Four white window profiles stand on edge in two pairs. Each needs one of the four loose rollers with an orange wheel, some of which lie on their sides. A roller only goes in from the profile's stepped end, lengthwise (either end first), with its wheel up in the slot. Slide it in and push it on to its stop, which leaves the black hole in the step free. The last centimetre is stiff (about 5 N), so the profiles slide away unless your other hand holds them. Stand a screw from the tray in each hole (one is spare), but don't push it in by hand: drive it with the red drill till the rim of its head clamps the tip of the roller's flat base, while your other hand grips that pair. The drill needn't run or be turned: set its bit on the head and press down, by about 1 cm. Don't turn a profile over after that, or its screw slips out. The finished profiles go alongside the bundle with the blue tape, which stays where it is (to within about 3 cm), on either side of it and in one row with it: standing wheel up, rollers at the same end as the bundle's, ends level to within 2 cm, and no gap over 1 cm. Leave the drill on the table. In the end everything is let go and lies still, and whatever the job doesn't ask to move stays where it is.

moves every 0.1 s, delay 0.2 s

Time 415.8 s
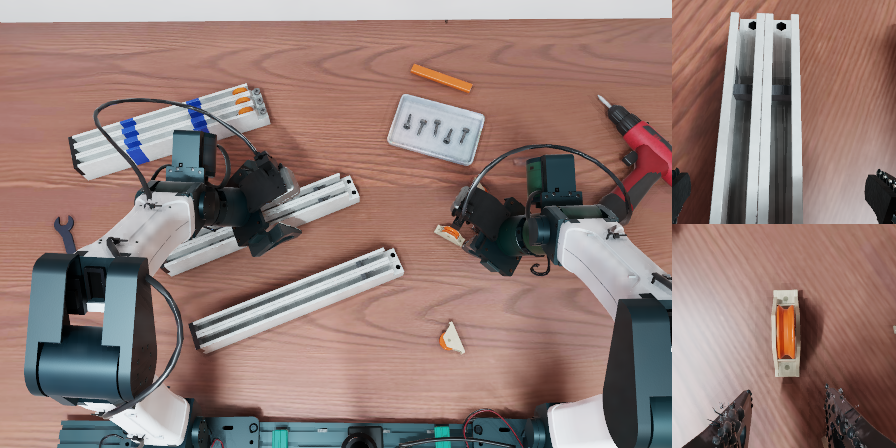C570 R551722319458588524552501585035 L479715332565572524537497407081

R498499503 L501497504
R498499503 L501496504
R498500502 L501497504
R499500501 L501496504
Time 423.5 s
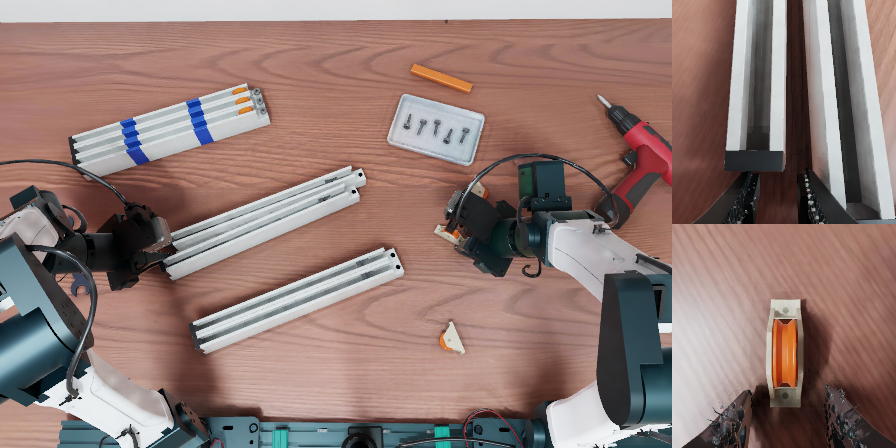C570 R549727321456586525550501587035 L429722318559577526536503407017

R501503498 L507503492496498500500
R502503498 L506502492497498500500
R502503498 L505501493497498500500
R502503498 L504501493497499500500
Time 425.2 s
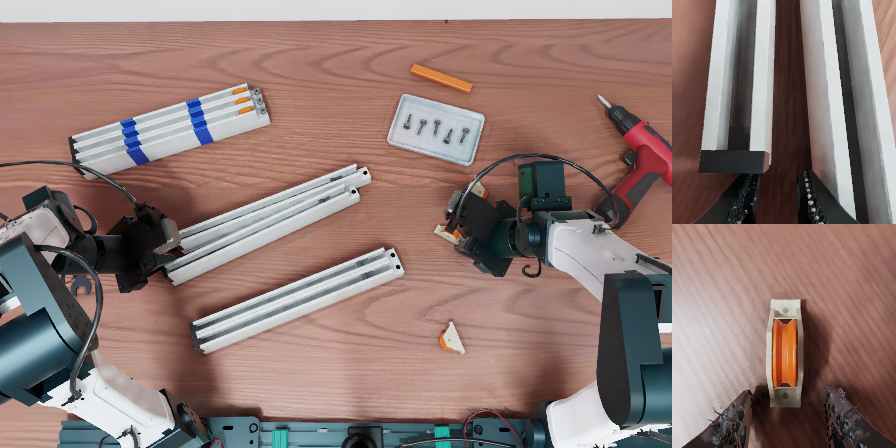C570 R549727321456586525550501587035 L432723316558578523538499407017

R500501499500500500500
R499500500
R501501498 L494486503502500501500
R502503497499500499500 L488473506504500502500
R502503496 L486472509505500503500
R501503496 L500474516507501503500
R501503496 L517479516505501500500
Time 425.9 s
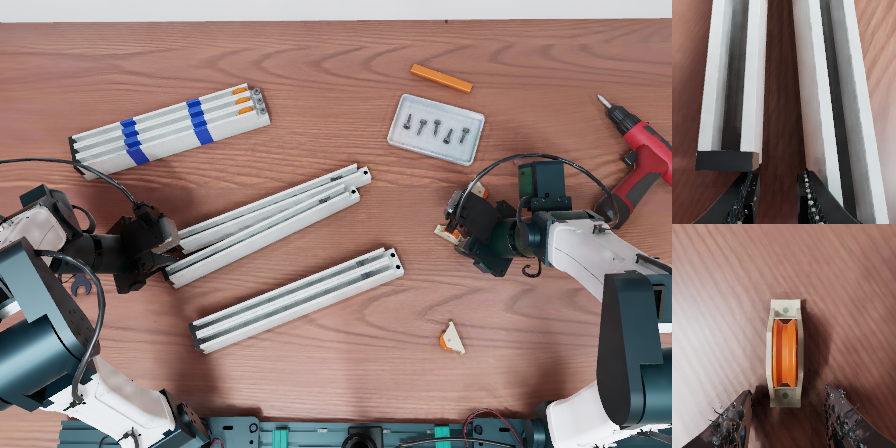C570 R549727321456586525550501587035 L433721315559578521537497407017

R501503496 L521483513503500499500
R501503497 L529486515502499496540
R502503497 L534490515501498495540
R502503497 L541491515500498493540
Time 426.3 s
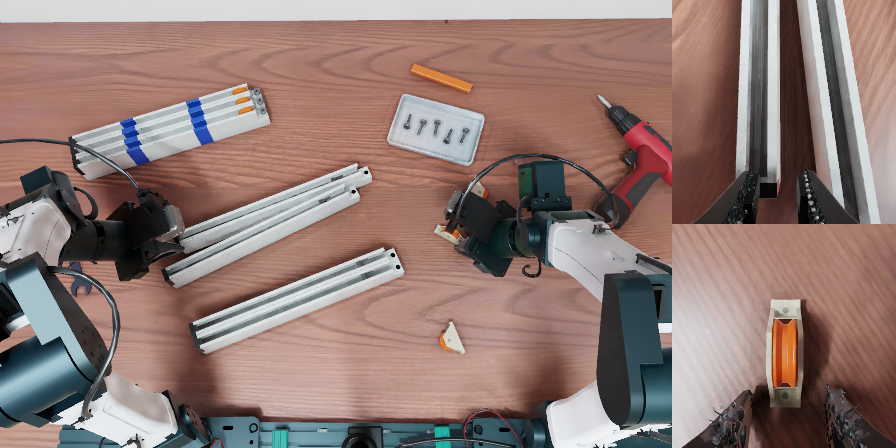C570 R549727321456586525550501587035 L436713319557579524535503406027

R501503496 L531492511499497494525
R501503496 L530490512499496493513
R501503497 L532489515500496494500
R502503497 L539488517500497493500
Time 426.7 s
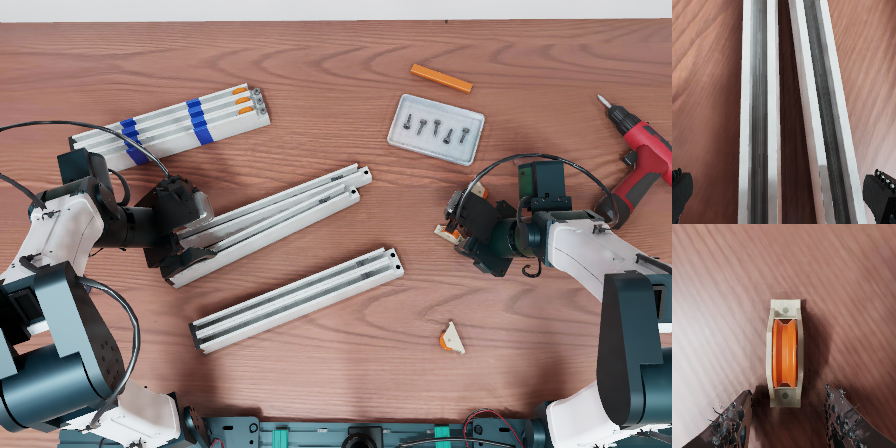C570 R549727321456586525550501587035 L447711323559577525534504406080

R502503496 L530490512499497494500
R501503496 L528489513499497494500
R501503496 L530486517500497494500
R501503496 L536483521502498494500
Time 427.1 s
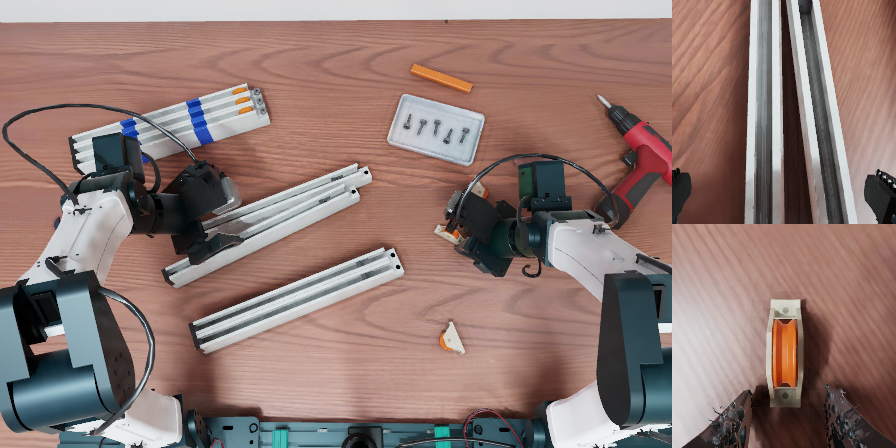C570 R549727321456586525550501587035 L458709328561575526535504406080

R501503497 L528483519502497495500
R501503496 L528486521500497495500
R502503497 L529489522500497495500
R502503497 L530493522500498496500
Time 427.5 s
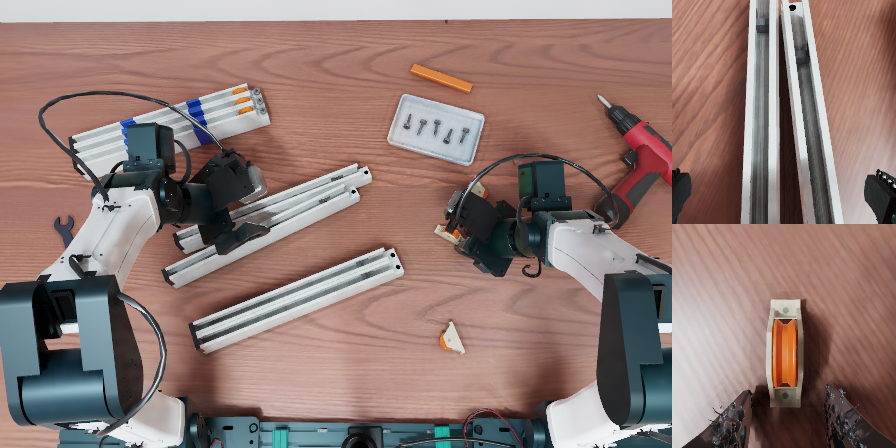C570 R549727321456586525550501587035 L468707331563573526535503406080

R502503496 L518499515498498497500
R501503496 L511509511496497498500
R501503496 L507513511497498499500
R501503497 L508515509497498499500
